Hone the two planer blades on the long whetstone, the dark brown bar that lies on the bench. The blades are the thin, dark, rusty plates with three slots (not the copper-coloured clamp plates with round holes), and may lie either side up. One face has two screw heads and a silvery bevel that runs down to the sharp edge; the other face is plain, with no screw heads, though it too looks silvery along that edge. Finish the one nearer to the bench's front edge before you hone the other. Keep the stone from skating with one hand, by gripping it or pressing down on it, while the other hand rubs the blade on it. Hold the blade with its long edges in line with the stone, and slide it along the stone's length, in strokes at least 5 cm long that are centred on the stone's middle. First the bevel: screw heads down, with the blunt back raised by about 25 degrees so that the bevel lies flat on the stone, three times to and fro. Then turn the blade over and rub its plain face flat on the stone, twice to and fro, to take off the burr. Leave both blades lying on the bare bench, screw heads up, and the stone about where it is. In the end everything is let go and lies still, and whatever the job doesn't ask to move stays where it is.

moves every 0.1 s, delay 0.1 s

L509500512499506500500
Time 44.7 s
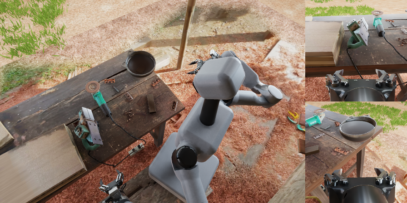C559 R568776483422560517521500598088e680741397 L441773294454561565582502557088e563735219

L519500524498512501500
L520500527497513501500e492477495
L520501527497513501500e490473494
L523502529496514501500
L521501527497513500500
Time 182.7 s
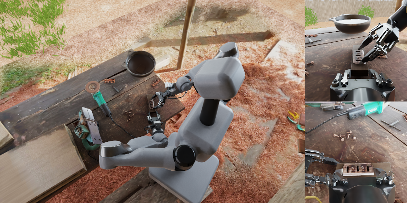C559 R500804422430570486481501598083e627717469 L501805410484541590599501517046e452722302

R497499516
R497499513
R497499514
R498499515500500501500
R498499515
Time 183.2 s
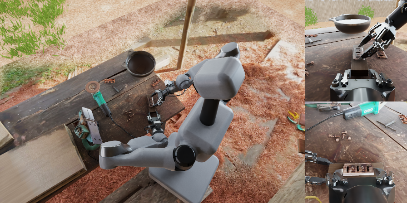C559 R499804427429569485481501598083e629717468 L501805410484541590599501517046e452722302

R498499515
R497499515
R497499514
R499499503
R501499493501501501500
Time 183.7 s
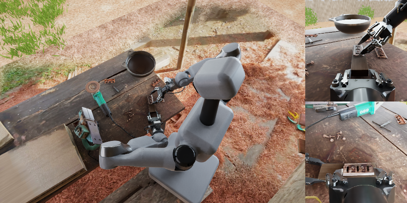C559 R498804432428569486482500598083e631717467 L501805410484541590599501517046e452722302

R502499490
R503499485
R502499484
R502499485
R502499485499499501500
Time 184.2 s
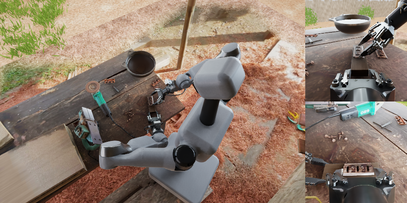C559 R499804427428568487482500598083e630717468 L501805410484541590599501517046e452722302

R502499485
R502500486
R502500485
R503499484
R503499485
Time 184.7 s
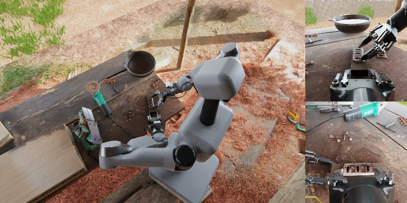C559 R500804422427567488483499598083e628717468 L501805410484541590599501517046e452722302

R502499485
R502499485499499501500
R502499486
R500499499e500497500
R498499508
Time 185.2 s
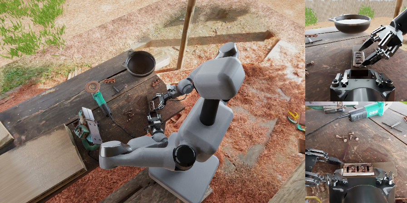C559 R501804417427567486482501598083e627717469 L501805410484541590599501517046e452722302

R498499510
R498499514501501501500
R498499514
R498499512
R497499514
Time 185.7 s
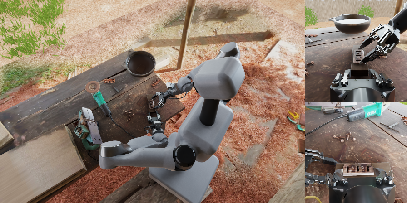C559 R500804421427566485481501598083e629717468 L501805410484541590599501517046e452722302

R497499516
R497499515501501501500
R498499515
R497499516
R497499514
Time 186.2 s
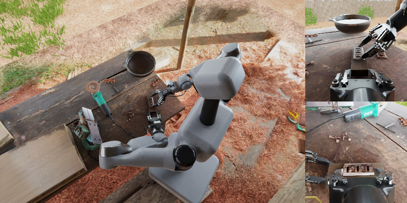C559 R499804427426566485481501598083e631717467 L501805410484541590599501517046e452722302

R497498515
R498498517500501501500
R498498515
R499499502
R500499491
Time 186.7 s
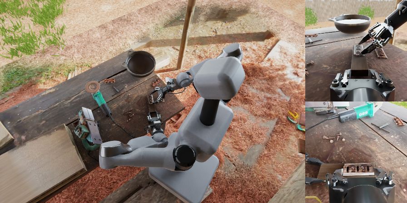C559 R498804432426565486482501598083e633717466 L501805410484541590599501517046e452722302

R501499488
R502499486
R502499487500499501500
R502499485
R502499487
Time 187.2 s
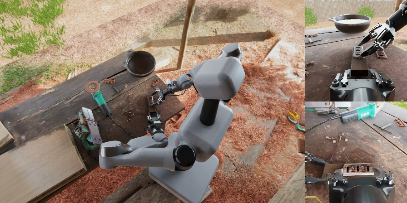C559 R499804427425565487482500598083e632717467 L501805410484541590599501517046e452722302

R502499487
R501499488
R501499488
R501499489
R501499490499500501500
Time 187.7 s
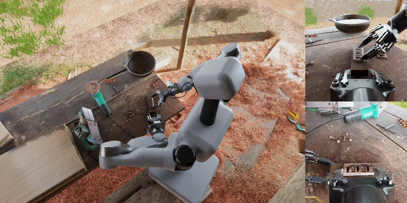C559 R499804423425565487482500598083e630717467 L501805410484541590599501517046e452722302

R501499491
R501499492
R501499491
R501499491
R501499493
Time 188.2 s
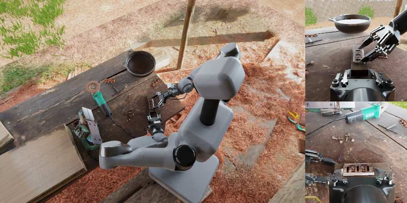C559 R500804421424564487482500598083e629717468 L501805410484541590599501517046e452722302

R501499494
R501499493
R501499492
R501499491
R501499492
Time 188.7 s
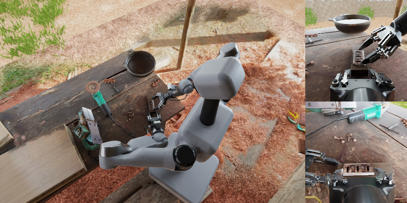C559 R500804419424564487483500598083e628717468 L501805410484541590599501517046e452722302

R501499491
R501499492
R501499494
R501499496
R500499497
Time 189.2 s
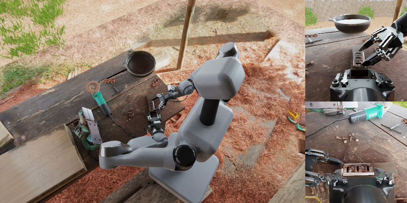C559 R500804417424564486482500598083e627717469 L501805410484541590599501517046e452722302

R500499497
R500499498
R500499498
R500499498
R500499498
R500499498
R500499498
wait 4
R496495501500500501490
R492491503
R489489504
R488489506
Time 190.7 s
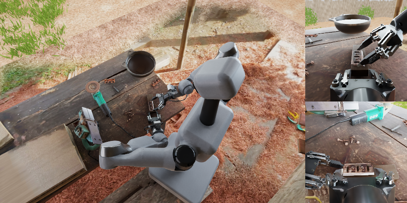C559 R499802416424563485482501598083e626717469 L501805410484541590599501517046e452722302

R488489506501501499490
R488489507
R486493507
R485499508501501500490
R485502508
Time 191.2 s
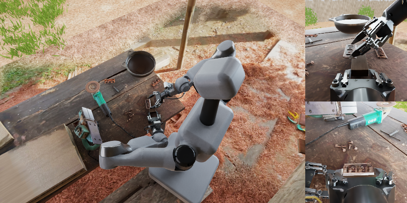C559 R493798418425564486482501598083e621715471 L501805410484541590599501517046e452722302

R485502508500502500490
R485503508
R484502507
R486502507
R487504507501502500490
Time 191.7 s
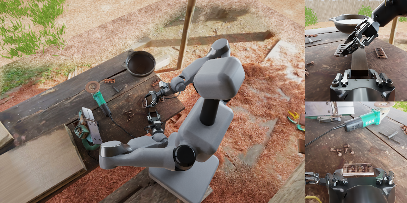C559 R486799420425565487484501599083e612713473 L501805410484541590599501517046e452722302

R488507507
R489508506
R490507507
R490506505
R491506505500501499490
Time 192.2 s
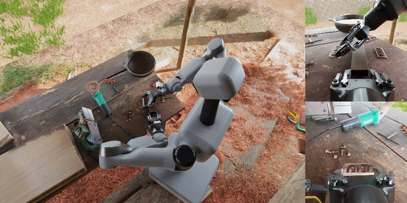C559 R480802422425565489485500599083e605713474 L501805410484541590599501517046e452722302

R492505505
R493504505
R494505505
R494504504
R494503504
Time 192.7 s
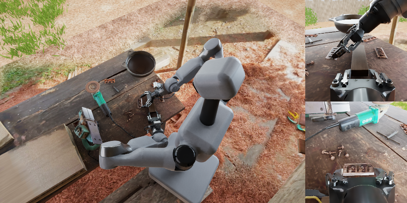C559 R478804423425566489486500599083e601713474 L501805410484541590599501517046e452722302

R495503503500501500490
R496502503
R497503503
R498504503
R499505503
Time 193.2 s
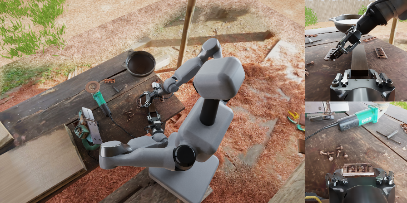C559 R476806423425566489486501599083e599714474 L501805410484541590599501517046e452722302

R499506502
R499506502
R500504502
R500504503
R500505503
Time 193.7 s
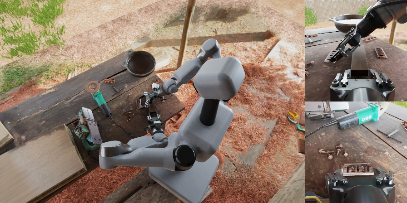C559 R476808423425566489486501599083e598714474 L501805410484541590599501517046e452722302

R500506503
R499504502
R499502502
R499501503
R500501503
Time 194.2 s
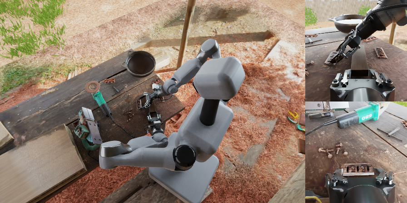C559 R476809423425566489486501599083e597715474 L501805410484541590599501517046e452722302

R500501502
R500501502
R500500502
R500500502
R500500502
R500500502
R500500502
R500500502
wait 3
L500500500500500500540
L500500500500500500540
L500500500500500500539
L500500500500500500520
L500500500500500500506
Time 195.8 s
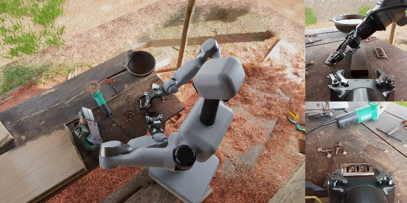C559 R476809423425566489486500599083e598715474 L501805410484541590599501517086e452721301

hold
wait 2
L502490489
L504480478
L503468487
L501461501
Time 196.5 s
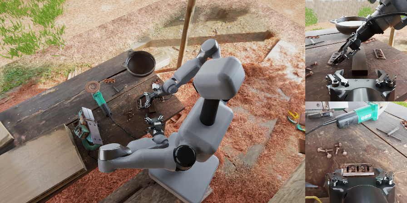C559 R476809424425566489486500599083e598715474 L502801405484542589598501517087e452718297

L500454511
L501453511e505474481
L500453511e506476478
L500453511
L500469508
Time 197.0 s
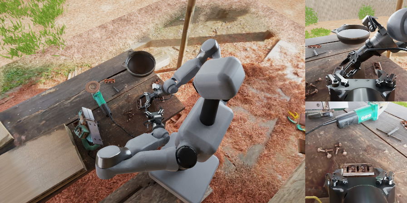C559 R476809424425566489486500599083e598715474 L501779409484543589598500518087e454705289

L501486504
L501498500
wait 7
R500494500
R500488500
R497486500500499502490
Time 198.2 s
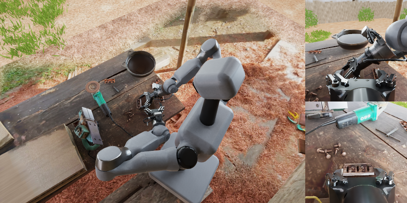C559 R476808424425566490487500599083e598715474 L502775410484541590599501517087e455702287

R494487501500497503490
R492488503499496504490
R491487506500496504490
R492488506500497504490
R491487505500497504490
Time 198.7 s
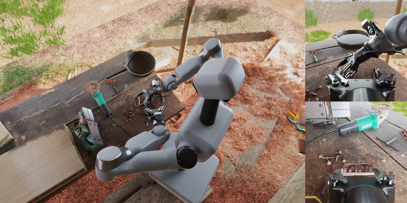C559 R472801425422561485481500598083e602713474 L502775410484541590599501517087e455702287

R491488506500496504490
R491487506500496504490
R492487507500497504490
R491487506500497504490
R491487506500497504490
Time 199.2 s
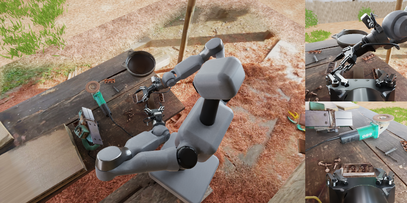C559 R469796428420556480475499597083e604712474 L502775410484541590599501517087e455702287

R491487506500496504490
R495492504500498502490
R498497503518488505490
R500500499536476509490
R500501498542473510490
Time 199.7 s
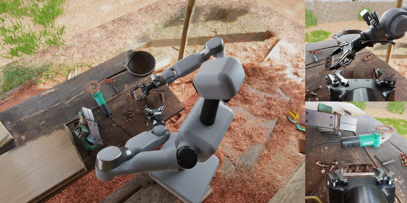C559 R466792430418553477461479589083e604711474 L502775410484541590599501517087e455702287

R500501499541473510490
R500500498541472510490
R500501499542473510490
R500501499542473510490e494490499
R500501498541473509490e494490498
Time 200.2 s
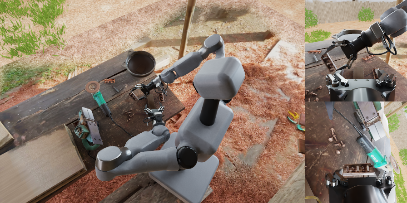C559 R465791431419554477442421520083e600704473 L502775410484541590599501517087e455702287

R500501498541473509490
R500499499542472510490
R500500500542472510490
R500500500542473510490
R499500500542473511490
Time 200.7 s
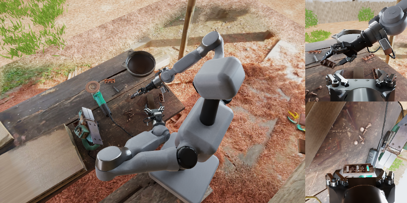C559 R464790430420556479475436427083e594695470 L502775410484541590599501517087e455702287

R500500499541473511490e486481493
R501500499541473510490e485480492
R500500499541473510490
R495503500524483508490
R493508503506493505490
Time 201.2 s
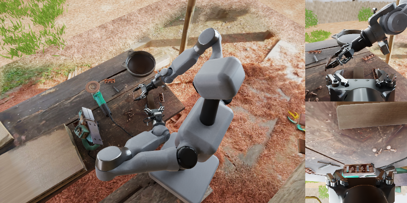C559 R463789428418554479523497403083e587687467 L502775410484541590599501517087e455702287

R491512507500496505490
R490511506500496505490
R490510506500497504490
R493505503500498503490
R494505503500498503490
